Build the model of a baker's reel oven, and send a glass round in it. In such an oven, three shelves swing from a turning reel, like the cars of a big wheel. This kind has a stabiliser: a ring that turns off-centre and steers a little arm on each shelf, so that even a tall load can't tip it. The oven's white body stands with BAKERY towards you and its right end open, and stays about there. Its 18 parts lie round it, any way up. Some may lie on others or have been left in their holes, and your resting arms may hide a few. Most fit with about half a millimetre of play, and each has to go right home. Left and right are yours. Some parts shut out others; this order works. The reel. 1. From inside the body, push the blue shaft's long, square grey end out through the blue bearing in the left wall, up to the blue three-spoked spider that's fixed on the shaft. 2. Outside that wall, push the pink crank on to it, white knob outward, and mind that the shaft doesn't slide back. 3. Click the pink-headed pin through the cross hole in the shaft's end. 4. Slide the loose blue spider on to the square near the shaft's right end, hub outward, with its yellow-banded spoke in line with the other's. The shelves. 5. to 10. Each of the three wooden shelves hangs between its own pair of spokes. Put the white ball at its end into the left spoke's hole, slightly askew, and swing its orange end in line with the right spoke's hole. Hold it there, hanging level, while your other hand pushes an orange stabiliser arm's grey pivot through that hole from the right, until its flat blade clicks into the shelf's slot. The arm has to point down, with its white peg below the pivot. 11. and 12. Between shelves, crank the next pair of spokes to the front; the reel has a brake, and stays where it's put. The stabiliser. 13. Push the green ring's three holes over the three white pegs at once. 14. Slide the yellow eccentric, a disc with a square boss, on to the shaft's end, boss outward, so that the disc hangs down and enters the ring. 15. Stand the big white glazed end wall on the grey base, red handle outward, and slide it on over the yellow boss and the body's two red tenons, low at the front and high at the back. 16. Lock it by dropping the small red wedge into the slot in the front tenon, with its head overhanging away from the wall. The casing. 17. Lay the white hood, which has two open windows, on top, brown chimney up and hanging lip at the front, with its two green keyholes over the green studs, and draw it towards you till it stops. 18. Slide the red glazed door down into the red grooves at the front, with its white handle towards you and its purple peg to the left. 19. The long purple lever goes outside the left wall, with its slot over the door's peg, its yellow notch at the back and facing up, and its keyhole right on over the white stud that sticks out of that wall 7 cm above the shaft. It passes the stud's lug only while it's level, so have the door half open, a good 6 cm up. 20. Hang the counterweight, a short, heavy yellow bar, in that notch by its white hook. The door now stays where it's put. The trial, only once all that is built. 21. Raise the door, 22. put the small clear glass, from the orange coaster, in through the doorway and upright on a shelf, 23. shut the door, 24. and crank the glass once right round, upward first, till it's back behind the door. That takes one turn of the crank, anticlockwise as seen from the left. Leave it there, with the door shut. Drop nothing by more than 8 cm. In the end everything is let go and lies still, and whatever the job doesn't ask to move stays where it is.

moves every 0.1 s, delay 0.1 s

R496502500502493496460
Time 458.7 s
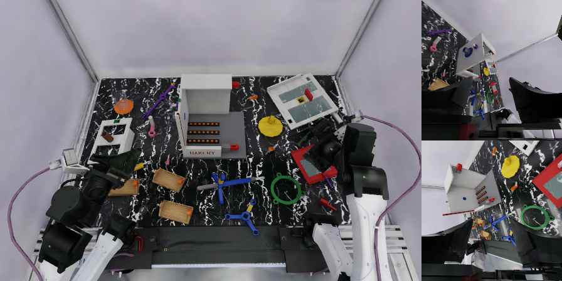C558 R563676356473557578567569472086 L444659339528499596551416484087

R492505501503485493460
R488508501505478489469
R484509502505473488495
R482511503506471488500
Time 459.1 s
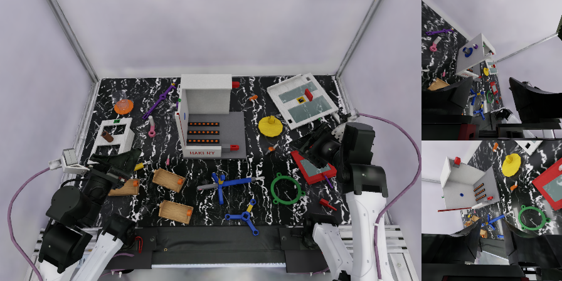C558 R562678355470559575573565479045 L444659339528499596551416484087

R480510504507469488500
R480511504508469489500
R480511505509468490500
R480510505510468491500
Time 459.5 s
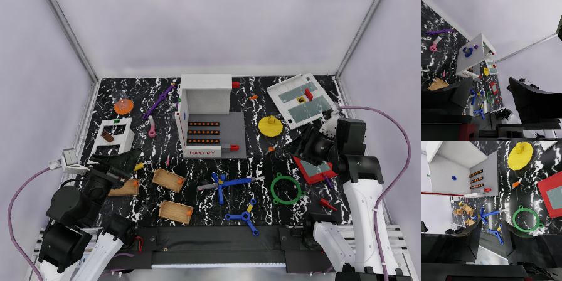C558 R558684356458563566582557498044 L444659339528499596551416484087

R479510504511468492500
R479509504512468493500
R479510503513468494500
R479509503514468495500
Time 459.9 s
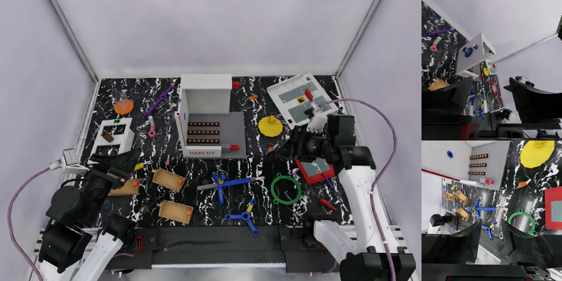C558 R554689356447565554584551522044 L444659339528499596551416484087

R478509502514468496500
R477509502514468498500
R477509501515468499500
R477509501515468500500
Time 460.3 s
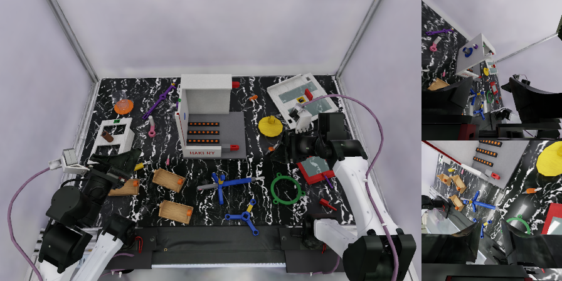C558 R549694357437565543577544546044 L444659339528499596551416484087

R477509500516468501500
R476508500516468502500
R476509499516468504500
R475508498517468505500
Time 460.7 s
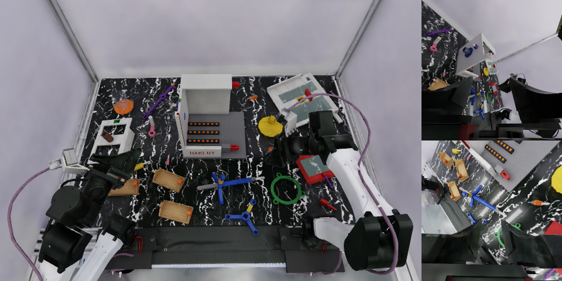C558 R544699357428563530562538569044 L444659339528499596551416484087

R475508497517468507500
R474508495518469508500
R474507495518469509500
R474507494518470510500
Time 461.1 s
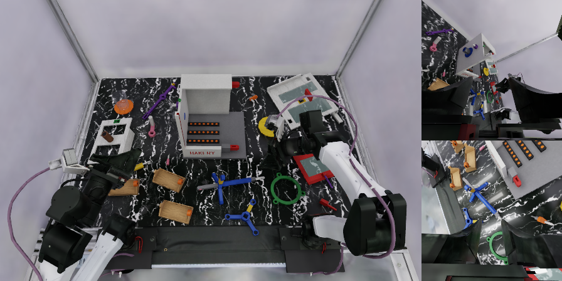C558 R539704356421558517541531586044 L444659339528499596551416484087

R473506494518471512500
R473506492518472513500
R473506491517473514500
R474506490515474515500
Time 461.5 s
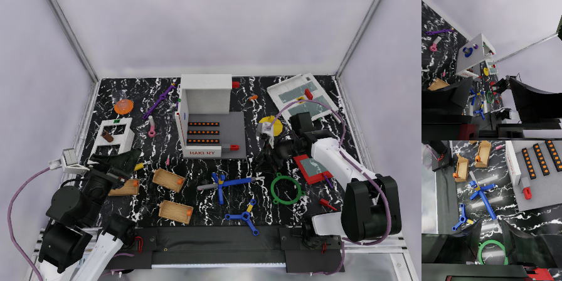C558 R534709355415553503517521596044 L444659339528499596551416484087

R474506489513476515500
R476506488511479515500
R478503487510481514500
R481501488508484514500
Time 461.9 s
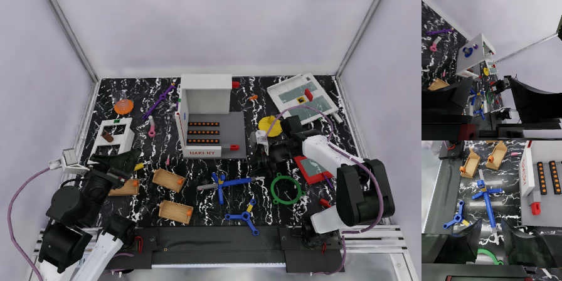C558 R529714352412546490495512599044 L444659339528499596551416484087

R485497491506489512500
R487496491504491511500
R488496491503492510500
R487497490502492510500
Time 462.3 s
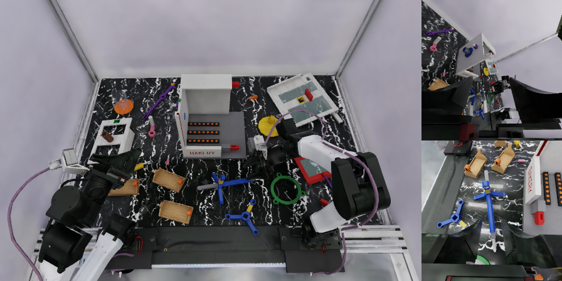C558 R526716351411542485486506599044 L444659339528499596551416484087

R487499489501492509500
R487499489501492509500
R489497490501493509500
R491495492500494509500
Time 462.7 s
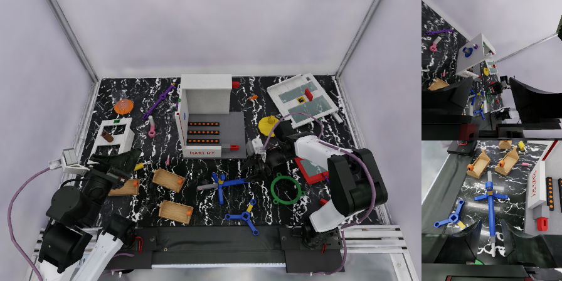C558 R524718350411540481480503598044 L444659339528499596551416484087

R492493493499496508500
R493492493498496507500
R493491493498497507500
R493491493498497506500
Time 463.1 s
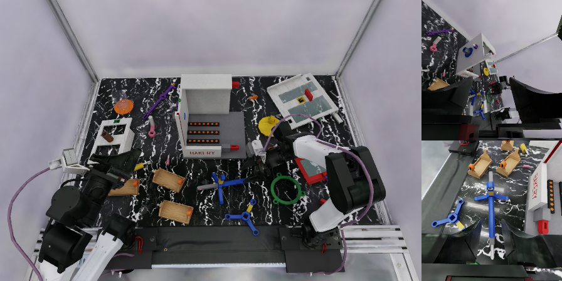C558 R524719350410539479478501597044 L444659339528499596551416484087

R494492494497498505500
R496494495497499504500
R498496497498499502500
R500498498
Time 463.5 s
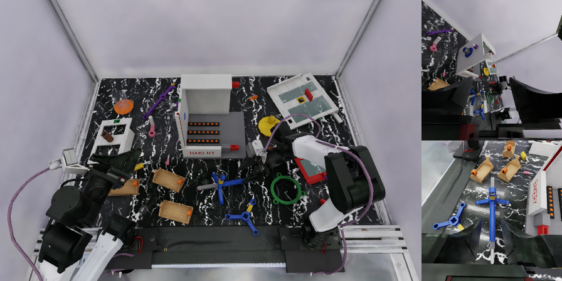C558 R522717348409534477476500597044 L444659339528499596551416484087

hold
hold
R500499502
R500499503
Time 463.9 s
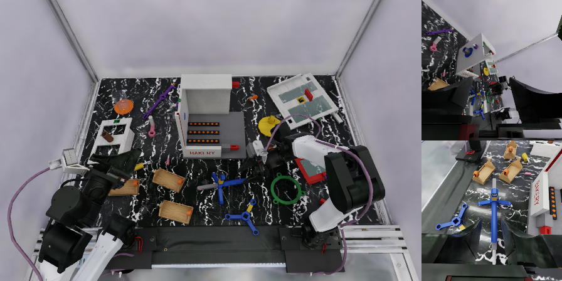C558 R522717347409533476475502597044 L444659339528499596551416484087

R500499503
R500499503
R500499503
R500500503
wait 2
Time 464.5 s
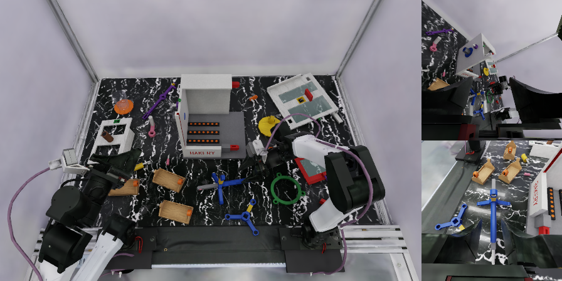C558 R522716348409533476475501597044 L444659339528499596551416484087

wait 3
R489510506503502501500
R480517511505504502500
R478520511506504502500
R481524505503504501500
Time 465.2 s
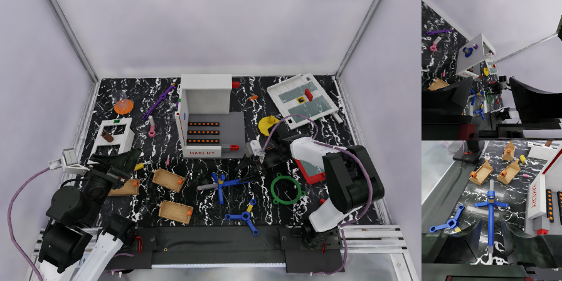C558 R519718348408532477475499597044 L444659339528499596551416484087

R486521505502503500500
R490521501
R492519498500502499500
R495517497
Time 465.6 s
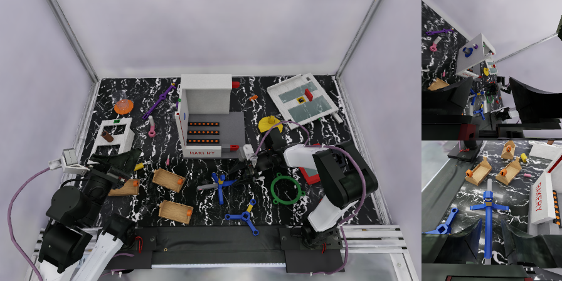C558 R514724349408531477475498597044 L444659339528499596551416484087

R496514496500502498500
R498513496
R499513495499502497500
R499515494498502497500
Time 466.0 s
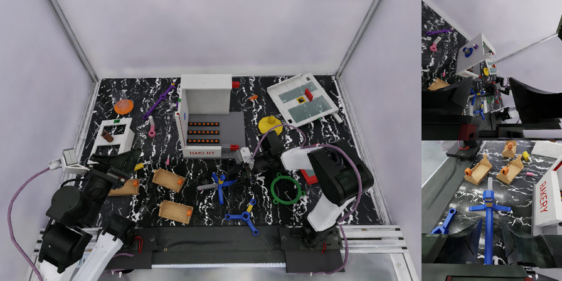C558 R512727348408531477475498597044 L444659339528499596551416484087

R500516494498501497500
R501513494498501497500
R502510496
R502507497
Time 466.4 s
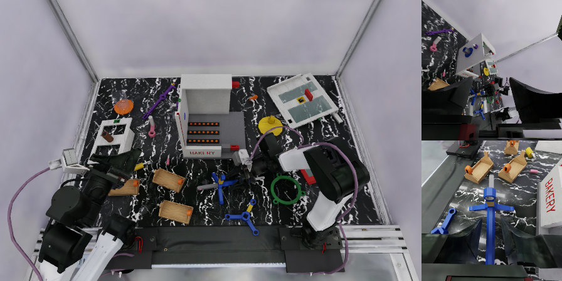C558 R512729347408532476475501597044 L444659339528499596551416484087

R502506497
R502506497
R502506497
R502506497
R502504498
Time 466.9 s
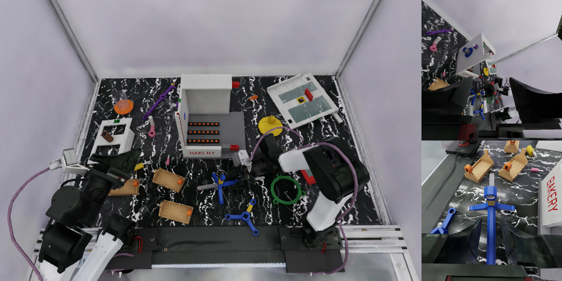C558 R512730346409533476475501597044 L444659339528499596551416484087

hold
hold
hold
hold
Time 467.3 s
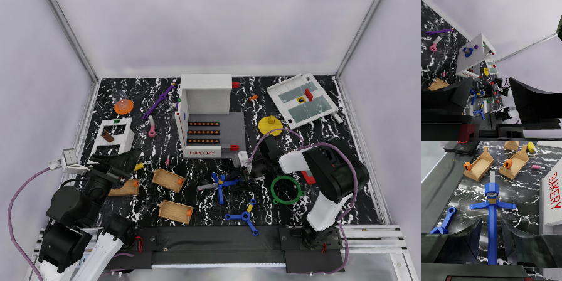C558 R512731346409534477476502597044 L444659339528499596551416484087

R500499500500500501460
R500499500500500501460
R500499500500500501469
R500499500500500500482
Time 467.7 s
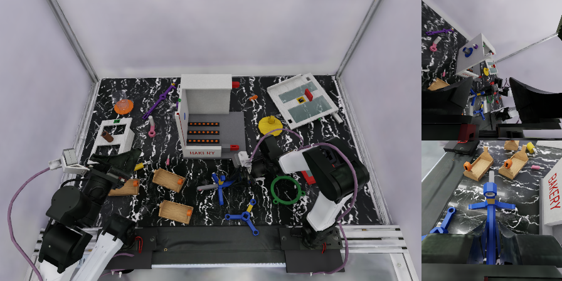C558 R512731346409534477476501597018 L444659339528499596551416484087

R500499500500500500482
R500499500500500500482
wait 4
R502488499499501498490
R504476498498501496490
R502470506506502498490
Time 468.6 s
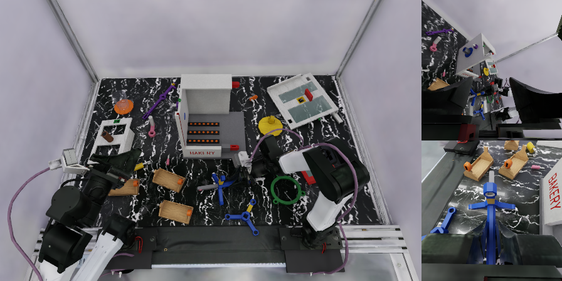C558 R513730345409534477477502597018 L444659339528499596551416484087

R497467518516502502490
R493470527524503505490
R492472531528503506490
R492467533532504507490
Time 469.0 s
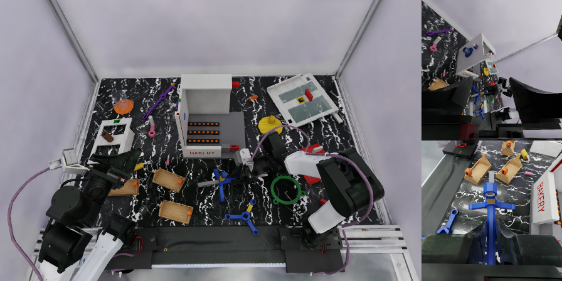C558 R513723347408536483479493598018 L444659339528499596551416484087

R493462530534504508490
R495460528534504508490
R496459527535504508490
R496460528535505507490
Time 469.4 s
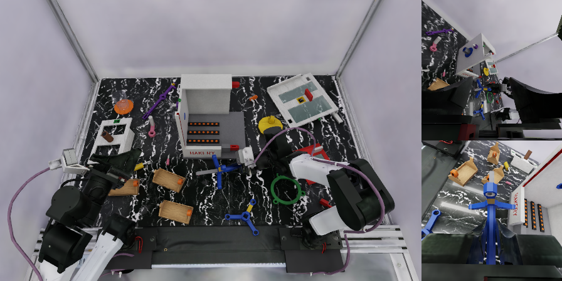C558 R512714354406533496484467593018 L444659339528499596551416484087

R496460529535506507490
R496461532535506507490
R495460534536507506490
R496463536535507506490
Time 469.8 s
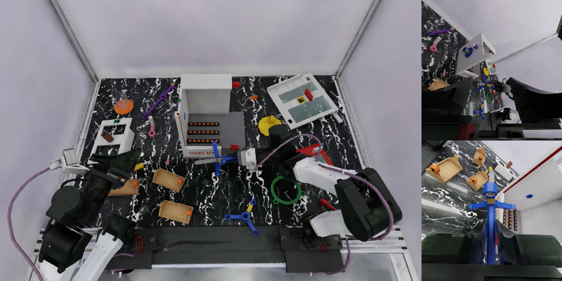C558 R511706361404527508490442581018 L444659339528499596551416484087

R496465538535508505490
R496469539533508504490
R496475540531508503490
R495478541529509502490
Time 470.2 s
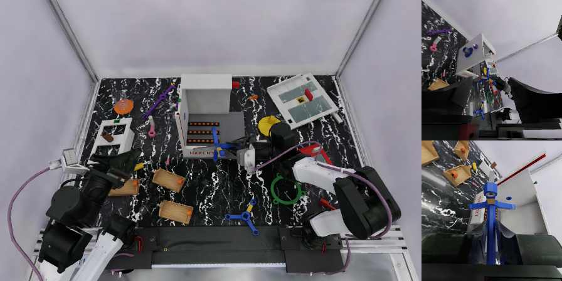C558 R510700369404521519496424565018 L444659339528499596551416484087

R495475543530509503490
R495472545531509503490
R494469546531509503490
R494468547532509503490
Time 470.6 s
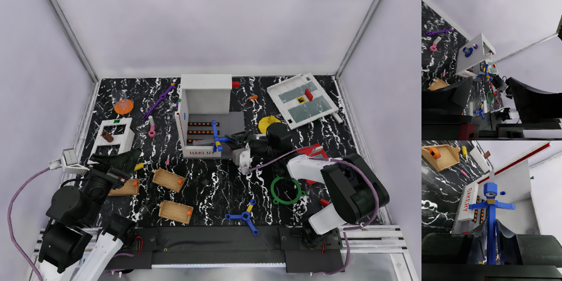C558 R509702377406519528498414552018 L444659339528499596551416484087

R495469547532510503490
R496473546531510502490
R498476545530511502490
R498481543529511501490
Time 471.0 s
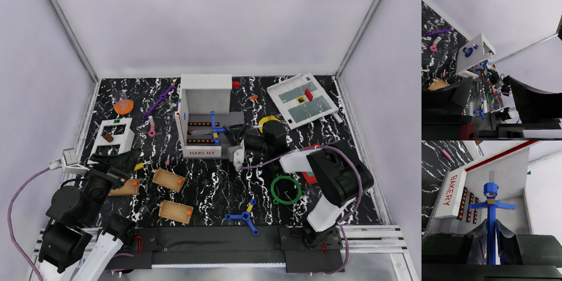C558 R508703387408515536499407536018 L444659339528499596551416484087

R499485542527510501490
R500488539525510501490
R500488536524510501490
R502485532522509502490
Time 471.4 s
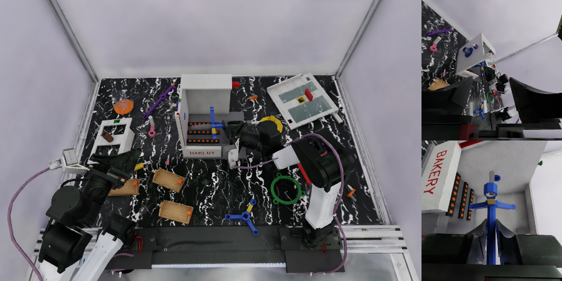C558 R507708396411512543498403523018 L444659339528499596551416484087

R502481527520508502490
R499478523518507503490
R496477520516506503490
R494478518515505503490
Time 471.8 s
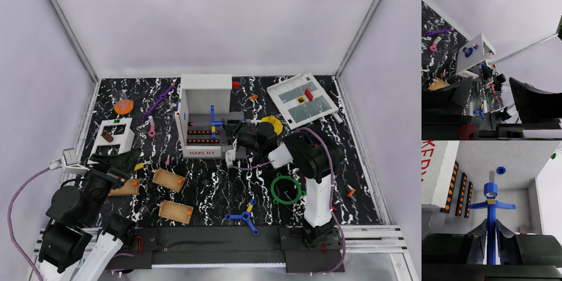C558 R507711400413510548497401515018 L444659339528499596551416484087

R493481516513504503490
R492482514512504502490
R493483515512504502490
R493482514511504503490
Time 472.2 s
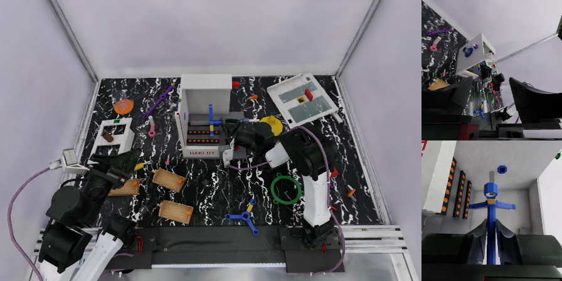C558 R506712402413510549496401512018 L444659339528499596551416484087

R495481513511504503490
R497480512510504503490
R498478511510504503490
R499477511510503504490
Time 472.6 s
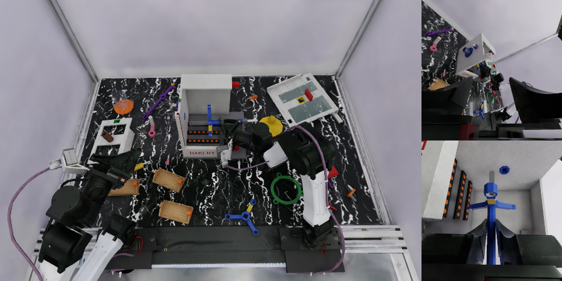C558 R504713402414510550495401512018 L444659339528499596551416484087

R498478511510503504490
R498478511510503504490
R499480509509503503490
R500486506507502502490
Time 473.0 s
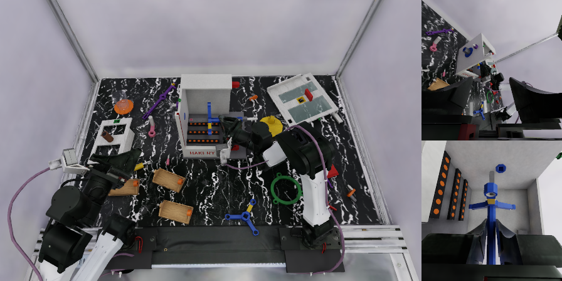C558 R504711404414506551497400508018 L444659339528499596551416484087

R500492502504501501490
R500497501
hold
hold
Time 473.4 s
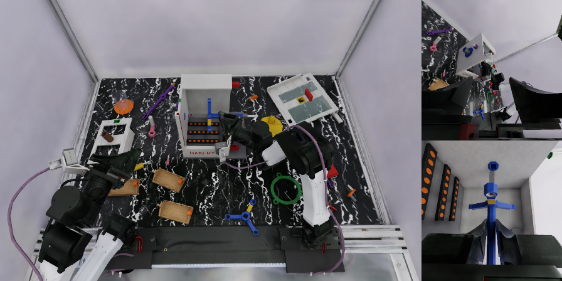C558 R504707405415502553499400502018 L444659339528499596551416484087

R500502500
R500502500
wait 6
R497500498500500500490
R495499497501500500490
R494499497
R496499498
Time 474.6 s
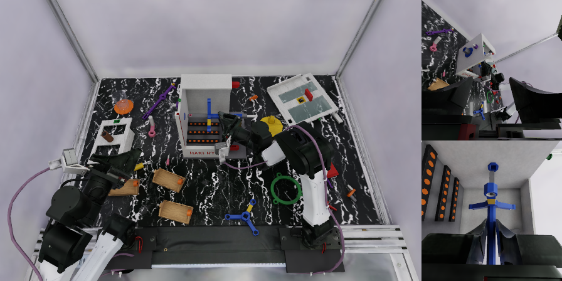C558 R503707405415502552499400502018 L444659339528499596551416484087

hold
R501499502
R501499502
hold
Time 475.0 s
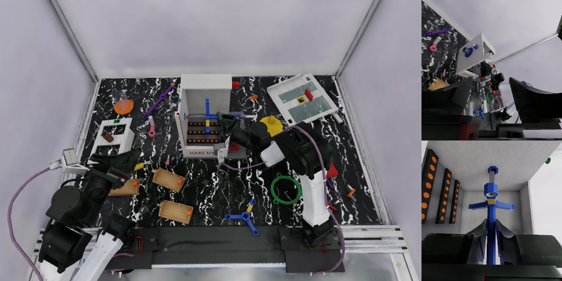C558 R502707404415502552499400502018 L444659339528499596551416484087

hold
hold
hold
hold
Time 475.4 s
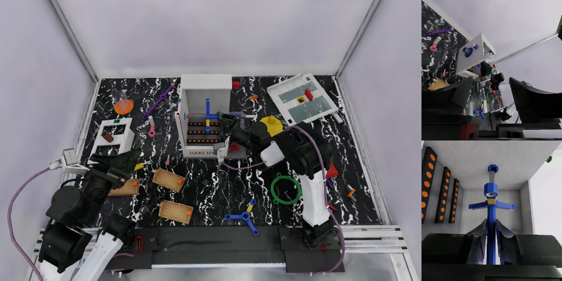C558 R503707405415502553499400501018 L444659339528499596551416484087

R499500500
hold
R497500500
R496499500
R494498500
R493498500
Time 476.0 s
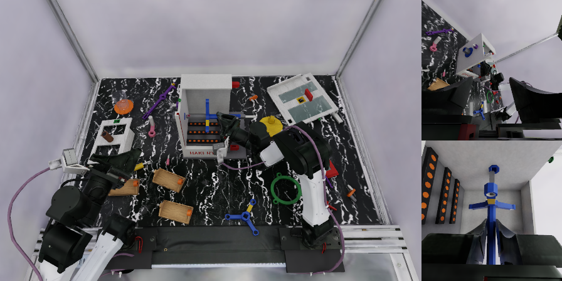C558 R502708405415502553499400502018 L444659339528499596551416484087

R493499500
R493500500
R492500499
R495501500
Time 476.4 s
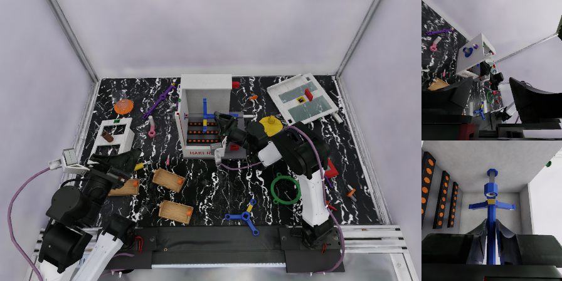C558 R500707405415501552499400501018 L444659339528499596551416484087

R497501500
hold
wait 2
R496502499
R493503498499499500490
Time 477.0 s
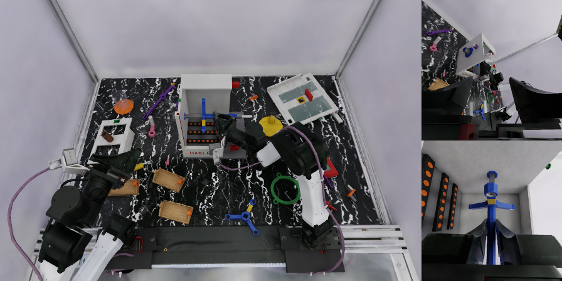C558 R499707405415501553499400500018 L444659339528499596551416484087

R491503497
R490504497498498499490
R490503496
R489502496498497499490
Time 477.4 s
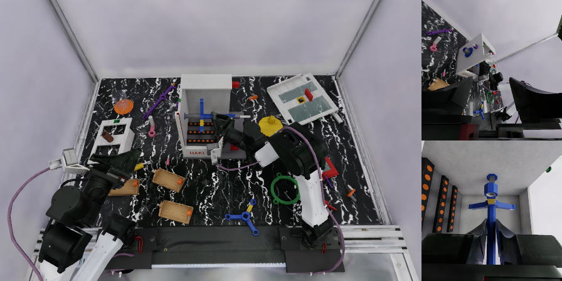C558 R497707405415501553499400500018 L444659339528499596551416484087

R488501497499497499490
R488500498499497500490
R488501498
R488502497
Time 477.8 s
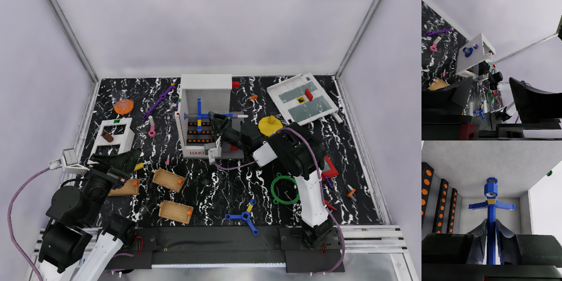C558 R494707405415501552499400501018 L444659339528499596551416484087

R489502496
R489503495
R489502495
R488501495500497500490
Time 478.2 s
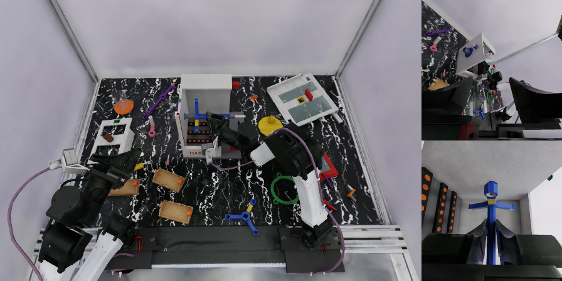C558 R492707405415501552499400500018 L444659339528499596551416484087

R490501495499497500490
R493501496499497500490
R495501496499497500490
R495501496499497500490
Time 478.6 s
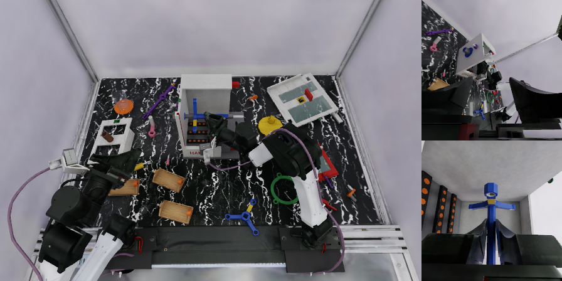C558 R490707405415501553499400500018 L444659339528499596551416484087

R495501496499497500490
R495501496499497500490
R496501496499497500490
R496501496499497500490
R496501496
R496501496
R497501496
R497501496
R497501496
R497501496
R497501496
R497501496
R497501496
R498501497
R498501497
R498501497
R498501497
R498501497
R498501498
R499501498
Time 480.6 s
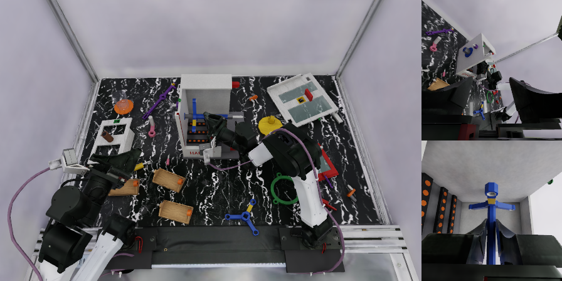C558 R490707404414501552499400501018 L444659339528499596551416484087

R499500498
R499501498
R499501498
R499501498
R499500498
R499500498
R495502500500500499490
R492504501499501499490
R488504499
R485503497499499499490
R482502496
R480502496499498499490
R480501497
R480500497501499500490
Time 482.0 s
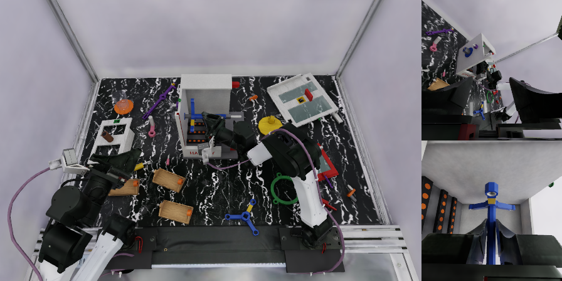C558 R488707405414502551499400502018 L444659339528499596551416484087

R481501497
R482502497
R483502496
R483503495
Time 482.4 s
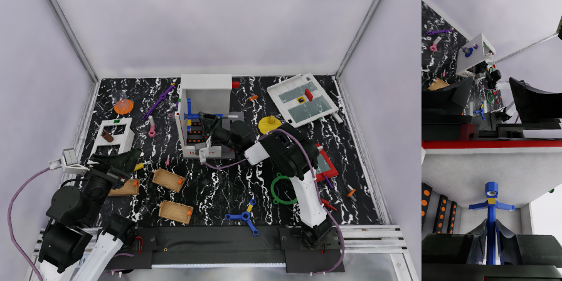C558 R485707405413502549499400501019 L444659339528499596551416484087

R483501495
R482500495
R483500495
R484500496
